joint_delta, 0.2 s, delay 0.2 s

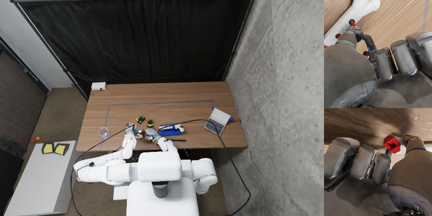R joints -68 0 -27 -99 -66 4 18, 413 160 15, -1 59 -81, -100 -1 1, 26, tips -61 -146 232, -59 -181 233, -30 -144 134, -9 -147 131, 10 -154 123. L joints 42 68 61 -142 81 57 -58, 414 232 86, 2 31 -95, 97 24 10, 5, tips -55 161 218, -55 175 221, -30 153 127, -9 155 123, 10 161 115. Camera -190 -2 1392, 54 -2 -84, -5 -100 -1

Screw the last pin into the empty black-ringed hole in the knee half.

R500500499500500501501474i500501500 L510679453467235333791495t500499500i500500500
